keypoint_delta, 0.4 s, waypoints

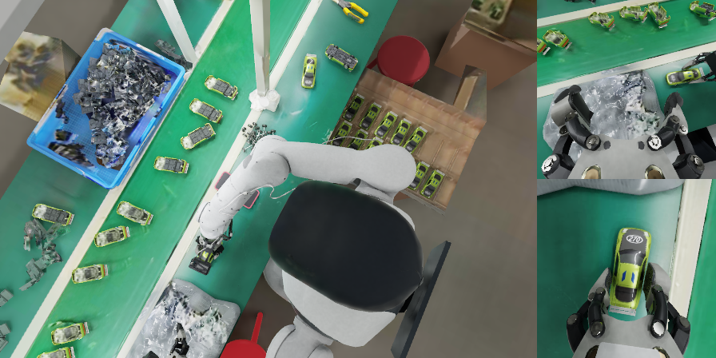R -228 1223 -96, -22 81 -54, -92 1 39, 54. L -327 1044 -342, -58 59 56, 68 -3 73, 120. Camera 1253, 0 99 15, 100 0 0

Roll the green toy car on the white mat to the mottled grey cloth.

R492497498517505501490502505 L500500500
